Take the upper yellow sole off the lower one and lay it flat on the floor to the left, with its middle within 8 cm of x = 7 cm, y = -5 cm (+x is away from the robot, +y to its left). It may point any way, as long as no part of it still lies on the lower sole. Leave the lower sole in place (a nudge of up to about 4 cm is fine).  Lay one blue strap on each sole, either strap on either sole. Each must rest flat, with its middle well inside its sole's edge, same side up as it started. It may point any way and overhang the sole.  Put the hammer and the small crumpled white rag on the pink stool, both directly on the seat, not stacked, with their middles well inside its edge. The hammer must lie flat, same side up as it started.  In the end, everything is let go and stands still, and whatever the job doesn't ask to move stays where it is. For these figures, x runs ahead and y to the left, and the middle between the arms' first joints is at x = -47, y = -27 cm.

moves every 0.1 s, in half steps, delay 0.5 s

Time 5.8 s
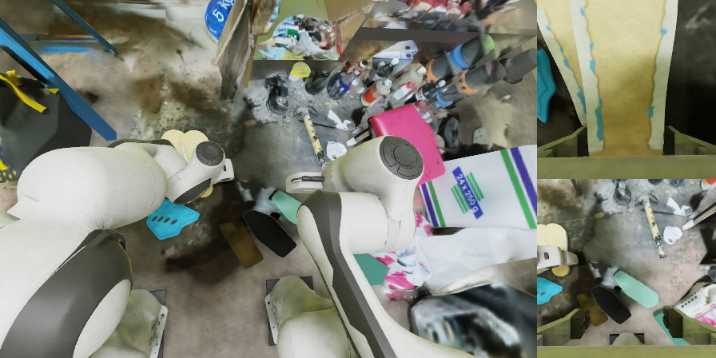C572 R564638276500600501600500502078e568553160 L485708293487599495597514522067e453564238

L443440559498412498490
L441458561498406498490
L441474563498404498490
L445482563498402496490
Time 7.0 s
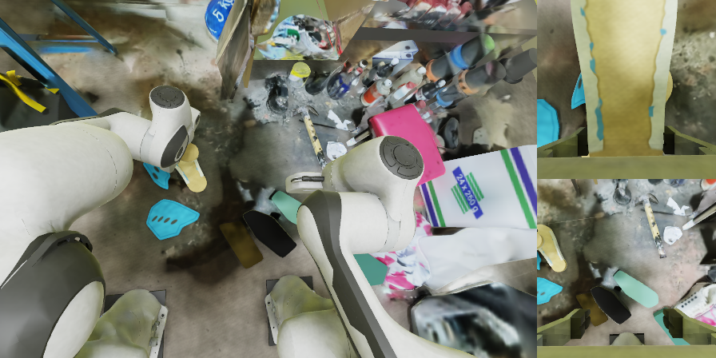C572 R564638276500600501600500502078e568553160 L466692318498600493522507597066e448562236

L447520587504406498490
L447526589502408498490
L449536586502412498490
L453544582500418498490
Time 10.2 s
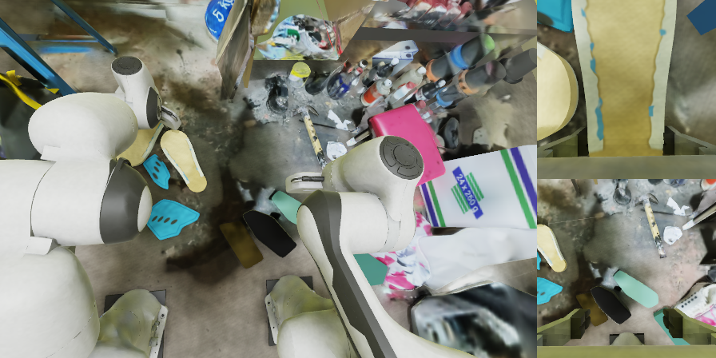C572 R564638276500600501600500502078e568553160 L441711351500600500411500545066e449588259

hold
hold
L500478500
L500454500
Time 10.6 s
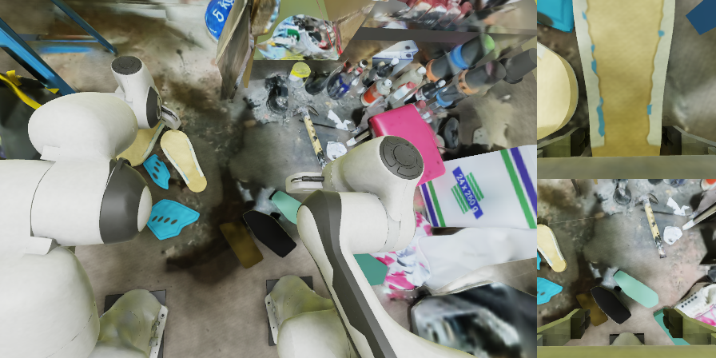C572 R564638276500600501600500502078e568553160 L441711351500600500411500545078e449588258

L502424488500516500500
L502398472500530502500
L501400446500554502500
L501412420500572502500
L503438400500586502500
L505460390500592502500
L507478388500596502500
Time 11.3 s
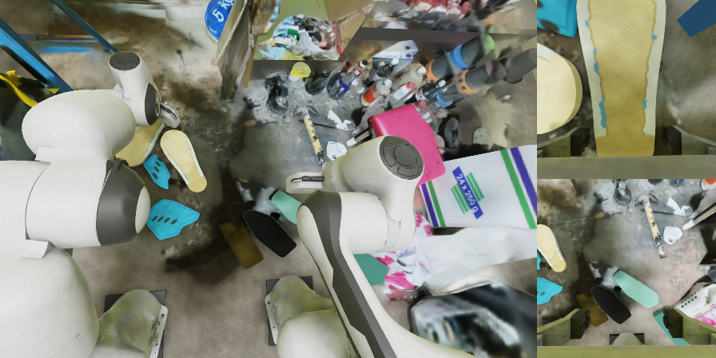C572 R564638276500600501600500502078e568553160 L441706352501600500413501549078e448585257

L509486390502598500500
L509492392504600500500
L509494394506600500500
L507496394506600500500
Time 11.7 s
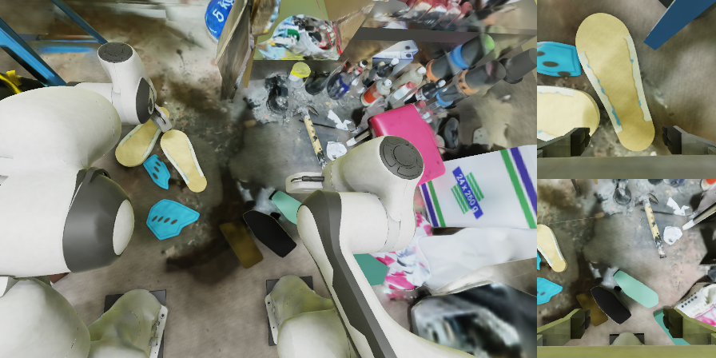C572 R564638276500600501600500502078e568553160 L441695346500600499435501576078e447576250

L507496394506598500500
L507498396506598500500
L509498396506600500500
L509496398506600500500
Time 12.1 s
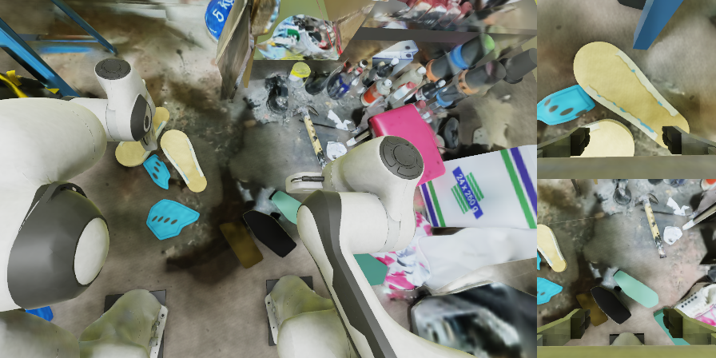C572 R564638276500600501600500502078e568553160 L442695331501600497487503599078e443568244

L509496400506598500500
L507494410506586502500
L507492420506574502500
L507488442506548502500
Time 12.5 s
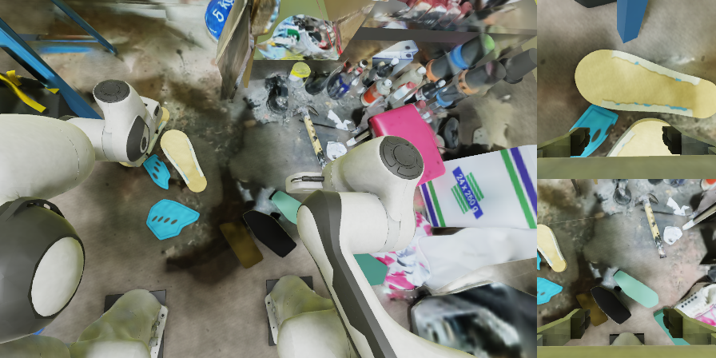C572 R564638276500600501600500502078e568553160 L442697320501600498530502595078e440564239

L506488460506528500500
L504486474506514500500
L504488480506508502500
L502490482506506502500
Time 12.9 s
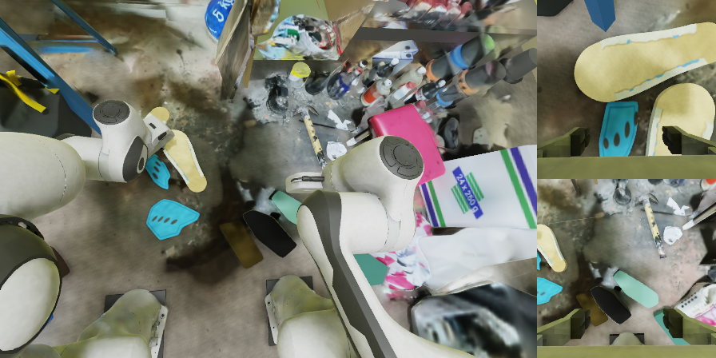C572 R564638276500600501600500502078e568553160 L443699308501600497574501568078e438561234

L504492482506504502500
L504492482
L502494486
L500494494
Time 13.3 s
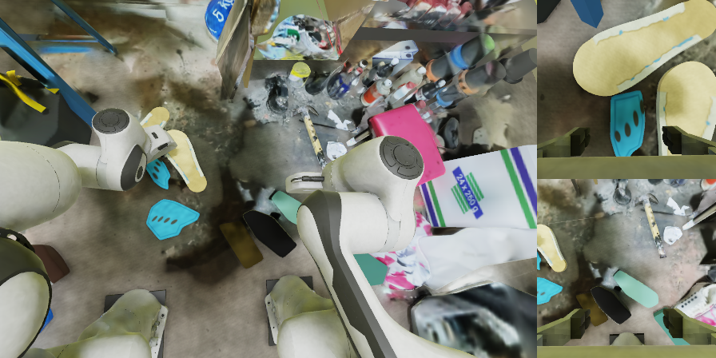C572 R564638276500600501600500502078e568553160 L443698305501600498580501560078e438559232

hold
hold
L502502504
L502504502
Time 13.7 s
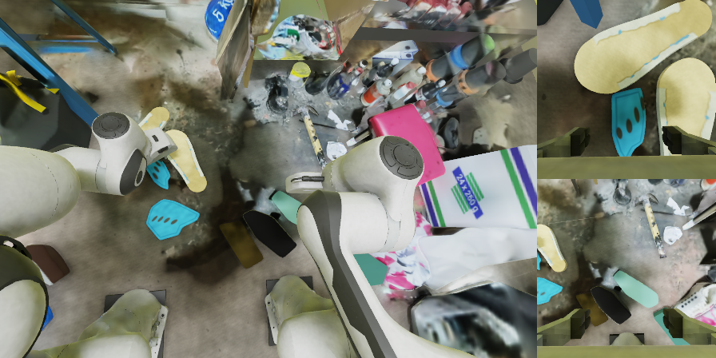C572 R564638276500600501600500502078e568553160 L444697303500600500582500558078e438558231

L502504502
L502504502
L500504502
L500504502
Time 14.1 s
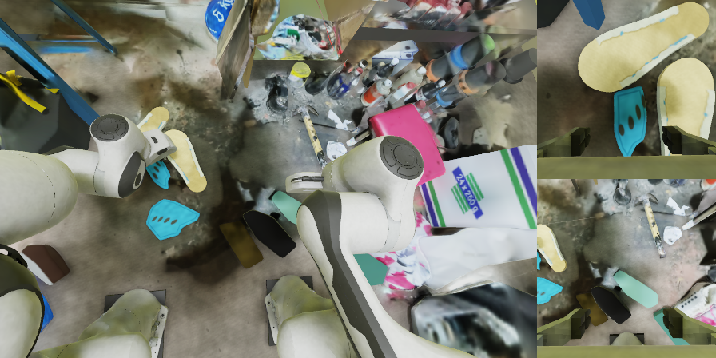C572 R564638276500600501600500502078e568553160 L444696303500600500582500558078e438558229

L500504502
L500504502
L500504502
L500504502
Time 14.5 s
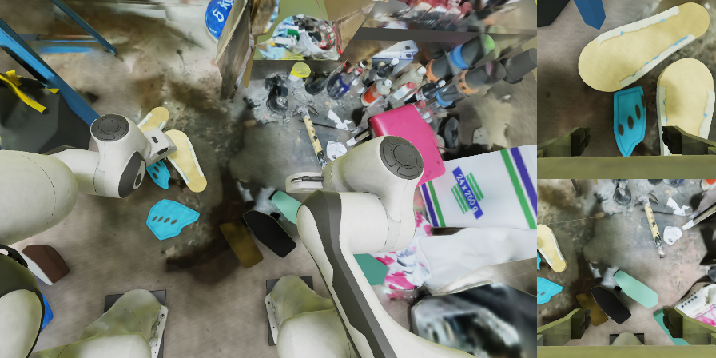C572 R564638276500600501600500502078e568553160 L444697302500600500581500558078e438558230

L500504502
L500504504
L500502504
L500500504
L500500506
L500500504
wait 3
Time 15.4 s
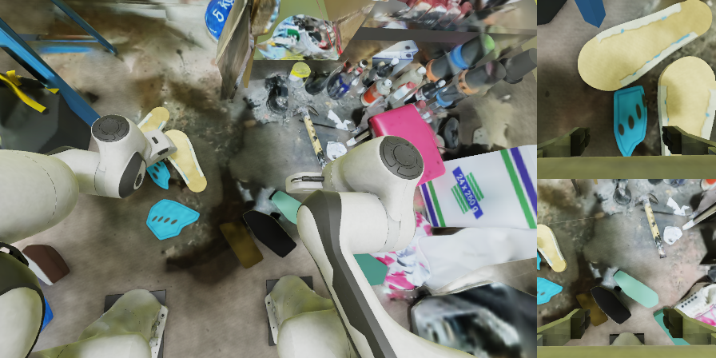C572 R564638276500600501600500502078e568553160 L444697302500600500581500558078e438558230

hold
L500518502500500500490
L500534504500500500490
L500550504
L500560504
L500558504
L500550504
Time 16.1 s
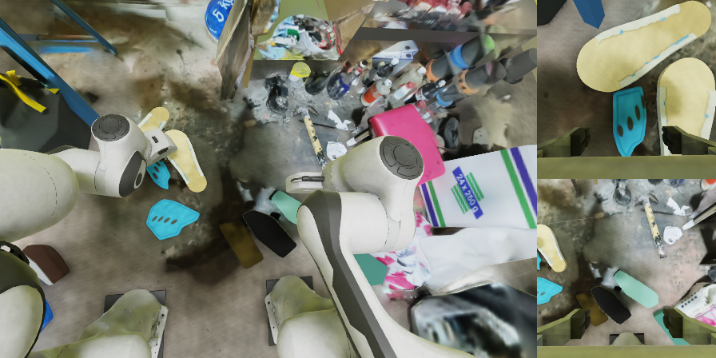C572 R564638276500600501600500502078e568553160 L444697303500600500581500558072e438558231

L500538506
L500528506
L498518506
L498514504
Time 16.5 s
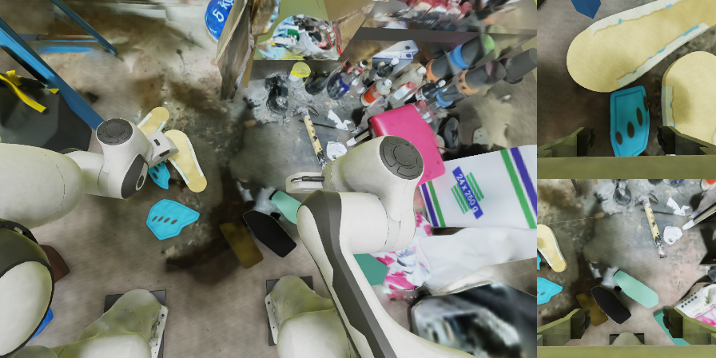C572 R564638276500600501600500502078e568553160 L444703303500600500581500558068e437561235

L498508504
L498504502
hold
hold
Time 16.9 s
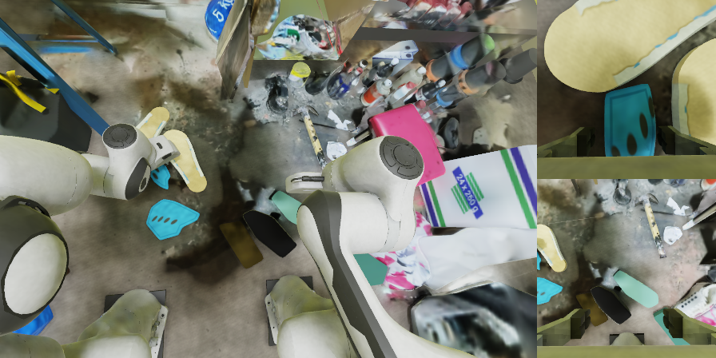C572 R564638276500600501600500502078e568553160 L444710303501600500581500558068e437565240

hold
L498498502500500502495
L498498502500500502495
L500498500500500500493
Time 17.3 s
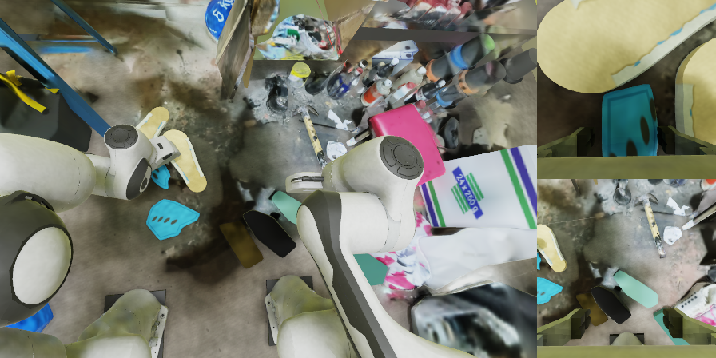C572 R564638276500600501600500502078e568553160 L444711303501600500581500558068e437566241

L500500500500500500493
L500500500500500500493
L500500500500500500493
L500500500500500500493
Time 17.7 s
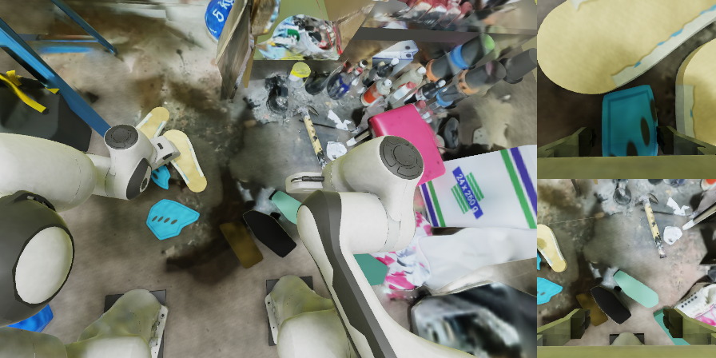C572 R564638276500600501600500502078e568553160 L444711303500600500581500558059e437566241

L500500500500500500493
L500500498500500500493
L500500500500500500495
L500500498500500500493
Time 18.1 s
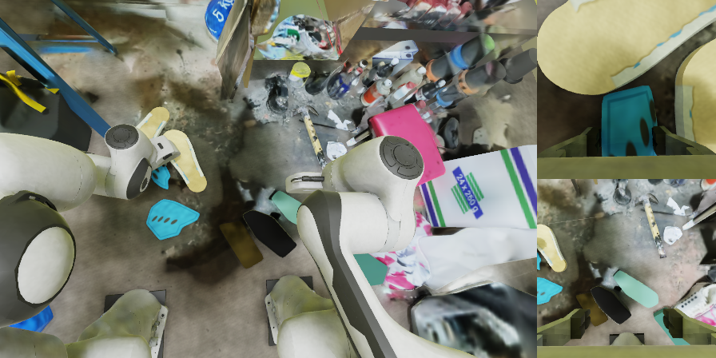C572 R564638276500600501600500502078e568553160 L444711303500600500581500558048e438566241

L500500498500500500493
L500500498500500500495
L498500498500500500493
L500500498500500500495
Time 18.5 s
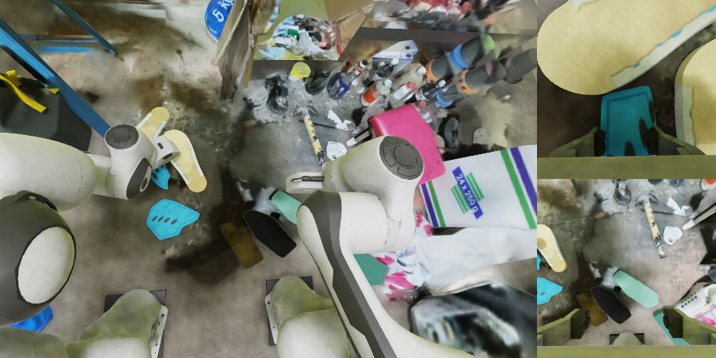C572 R564638276500600501600500502078e568553160 L444711303500600500581500558037e438566241

L500500498500500500495
L500492498500500500506
L500486498
L500468500
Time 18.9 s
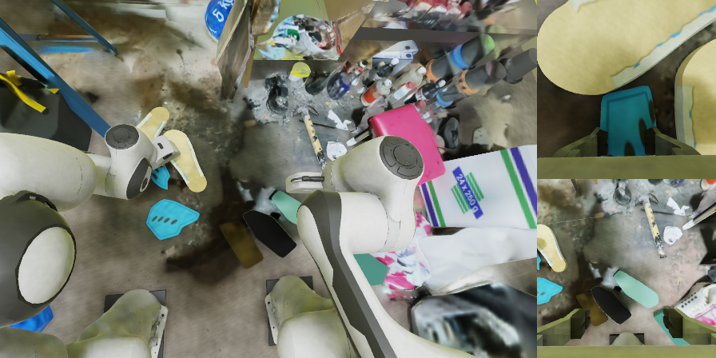C572 R564638276500600501600500502078e568553160 L444711303500600500581500558033e438566241

L500450500
L486420518498496500500
L476398530498494500500
L451396566498488498500
L433404593498484498500
L423444609496482496500
L421482615496482496500
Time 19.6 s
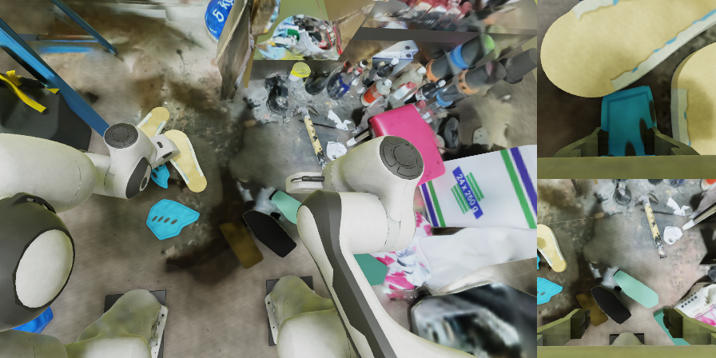C572 R564638276500600501600500502078e568553160 L444709305499600501581500558032e438565240

L437524597494486494500
L453556580494490494500
L475568554494494494500
L488568536494498494500
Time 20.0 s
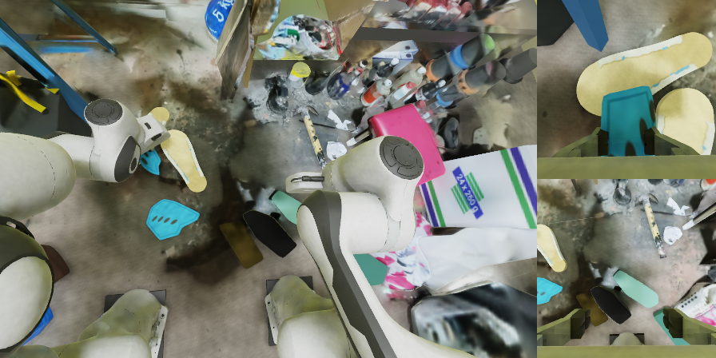C572 R564638276500600501600500502078e568553160 L436695315498600502576500565032e436561235

L496552524496498494500
L500536518
L500522516
L500514514
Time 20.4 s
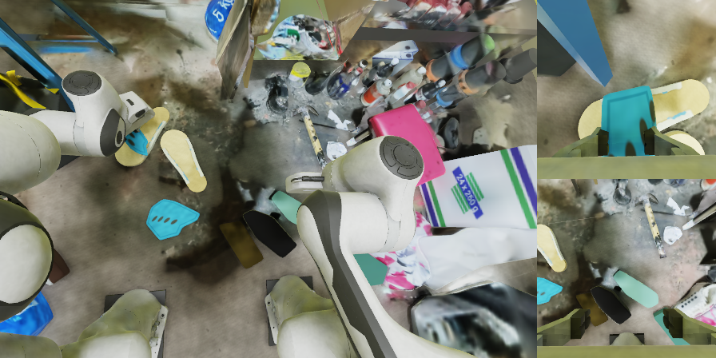C572 R564638276500600501600500502078e568553160 L426696327497600502571500571032e433566240

L500508512
L500504512
L500500510
L500498510
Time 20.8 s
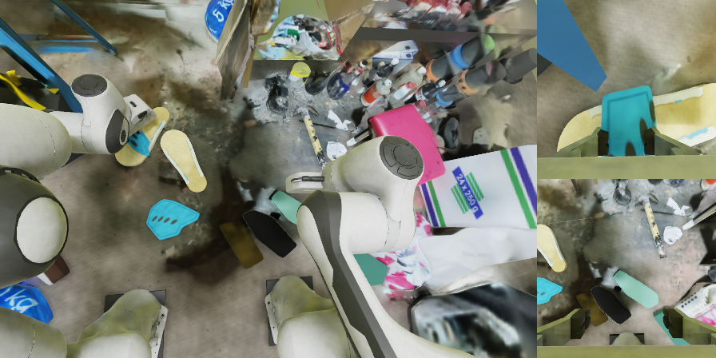C572 R564638276500600501600500502078e568553160 L425704330498600499570502571032e432572247

L500498510
L500498510
L500500508
L500500504
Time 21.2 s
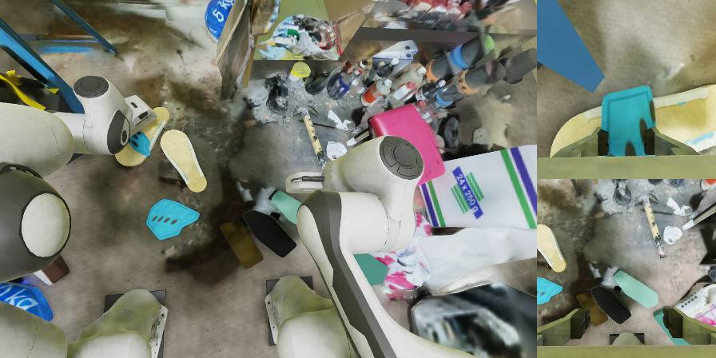C572 R564638276500600501600500502078e568553160 L425706330498600499570502571032e432573248

hold
hold
hold
hold
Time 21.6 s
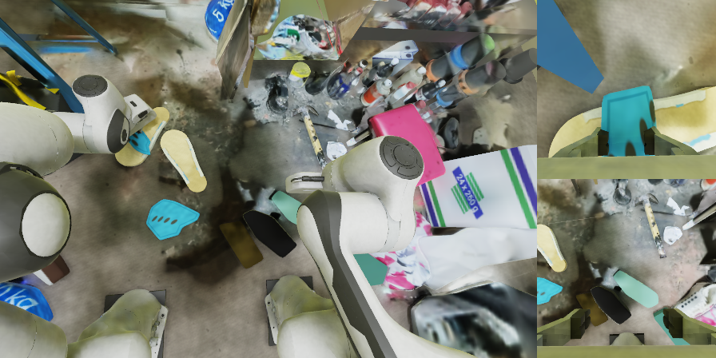C572 R564638276500600501600500502078e568553160 L425705331499600500569501572032e432574248

R480512498500504500500 L500500500500500500534
R460522496500506500500 L502500500500500500534
R418546489500514500500 L502500500500500500521
R382568487500520500500
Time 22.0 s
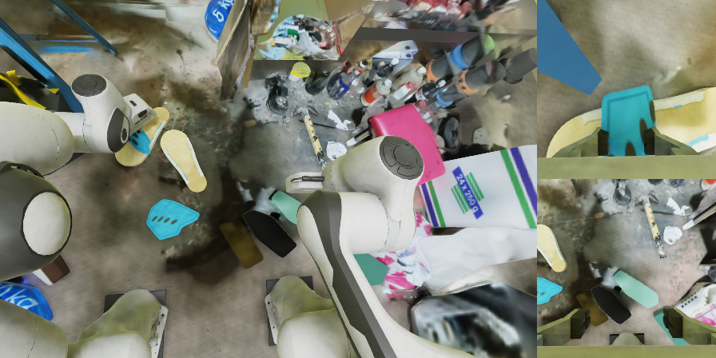C572 R564638276500600501600500502078e568553160 L425706331500600500570500572032e431574248

R356586485500524500500 L502474500
R344596482500528500500 L502450500
R340600482500530500500 L498404478500498500513
R340600484498530502500 L492364454498496500513
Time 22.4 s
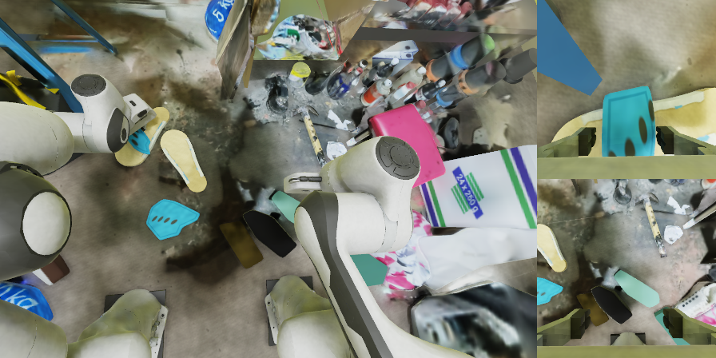C572 R560639275500600501600500500078e567553161 L425706331500600500570500572067e431574248

R340600486498530502500 L481338412498494500507
R340602488496530502500 L471328374496492500500
R336600490496530504500 L458336342496494500500
R330600492494530506500 L448346325
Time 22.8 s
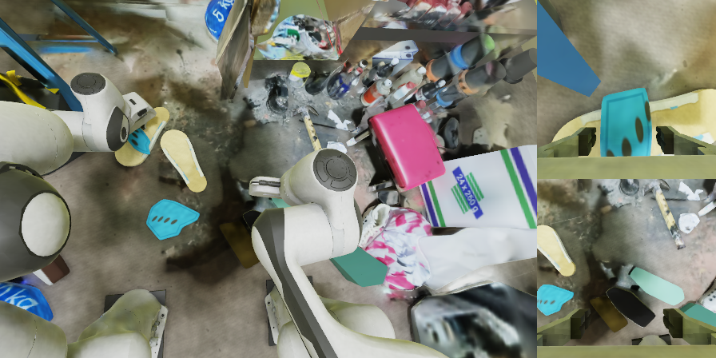C572 R538651272501600502599499488078e565551166 L425703333500600501570499572071e432571245

R326602492494532506500 L438358319
R326604494494530504500 L432368317500502500500
R326606494494530506500 L430374321500504500500
R324608496492532508500 L430378323500506500500
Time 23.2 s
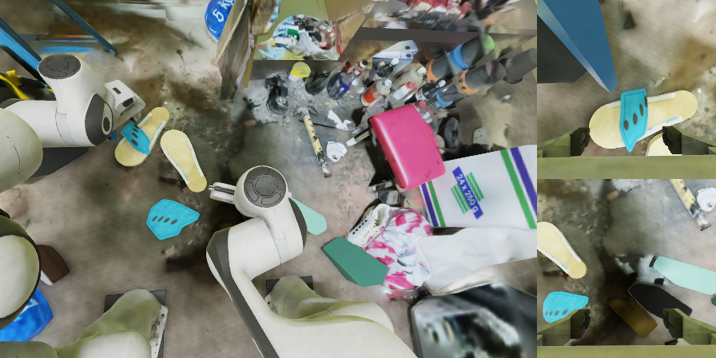C572 R516664268502600503597499475078e560548181 L421681324500600501568499574079e433560231

R326608496490532508500 L444394343
R324610494490532508500 L457410362500504500500
R344600496492528506500 L481444402
R364590499494524504500 L497474434
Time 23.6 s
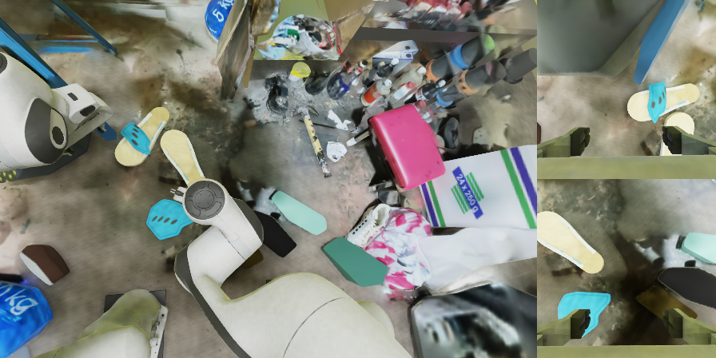C572 R495675265503600504593499463078e553548199 L410663306500600500568500573079e436550209

R410566503496516502500 L506496458
R446542509498510500500e454540532 L506508470
R474524512500506500500e474522516 L506510474
R488512512 L504504480
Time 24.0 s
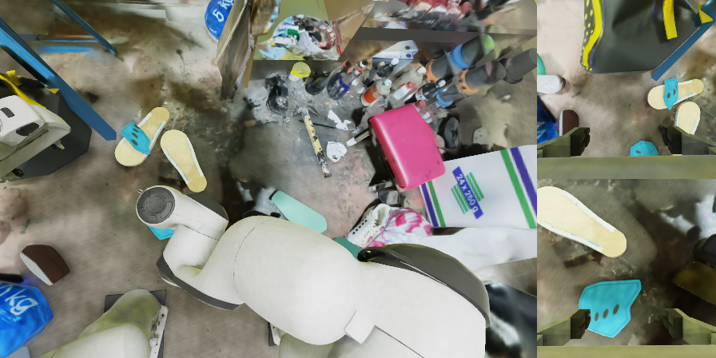C572 R471688263501600502587500451078e544555222 L400647288501600500569499572079e441546188

R490506508 L502498486
R492506504 L502494492
R492506502 L502494498
R494506500 L502496500
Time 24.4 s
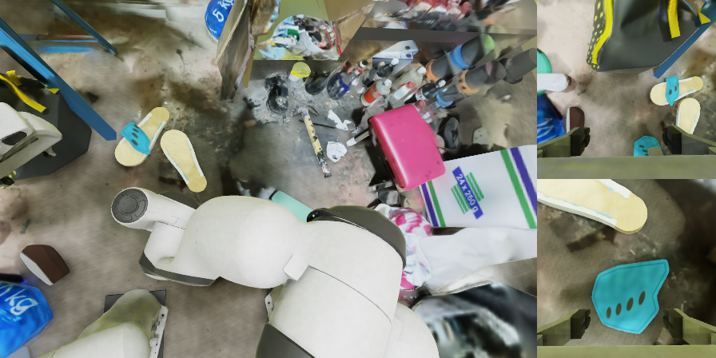C572 R459696262500600499583499445078e535563232 L399645283500600500570499571079e443546182

R496506500
hold
hold
hold
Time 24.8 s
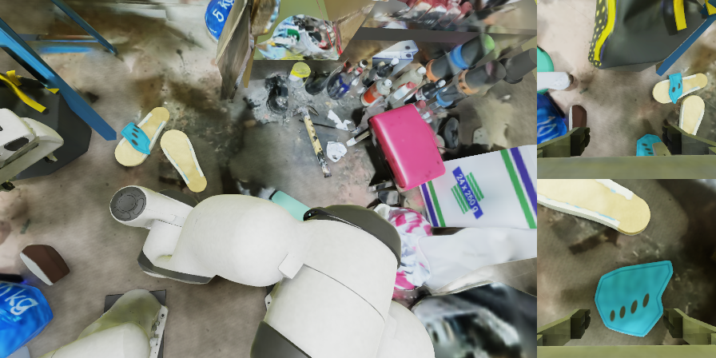C572 R458697263500600500582500443078e534564232 L399645281500600499570500571079e443546180

hold
hold
hold
hold
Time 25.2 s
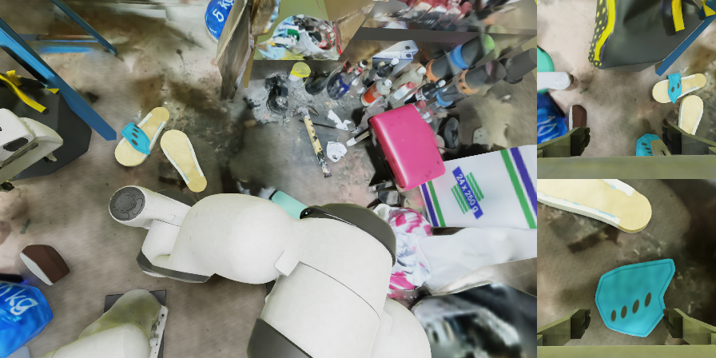C572 R457697263500600500582500443078e533565233 L400644281500600500570500571079e443547179

hold
hold
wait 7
R502516500
R504534502
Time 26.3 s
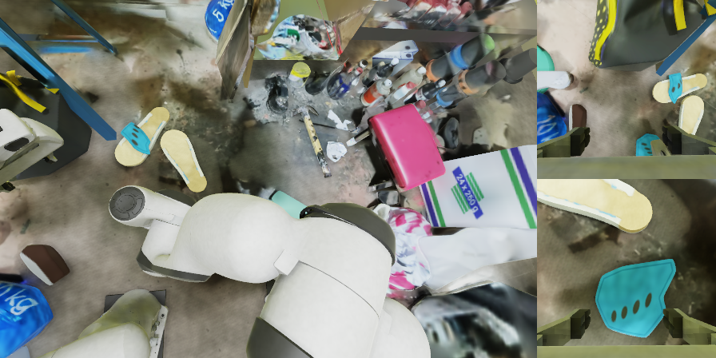C572 R457698263500600500582500443078e533565233 L400645281500600499570500572079e443546180

R504550500
R502562498e458530508
R498560496e454530502
R496552496
R492538496
R490530502
R492524504e472514492
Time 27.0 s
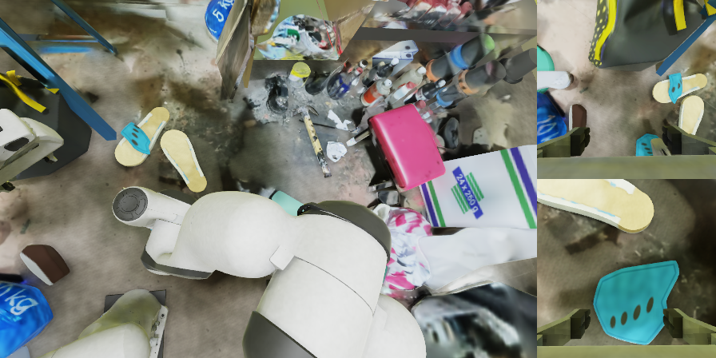C572 R458702264500600501582500443078e531567234 L400645281500600499570500572079e443546180

R492520506e470512488
R492516502
R492510500
R494508502
